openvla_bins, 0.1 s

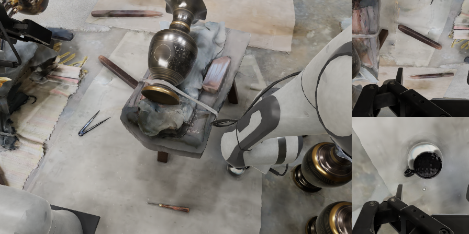R 234 129 866, 0 52 86, -82 -49 30, 88. L -316 -166 550, 13 6 99, -98 -16 13, 88. Camera 899, 0 -52 -86

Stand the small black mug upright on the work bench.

127 133 133 128 129 129 255 128 128 128 128 128 128 255
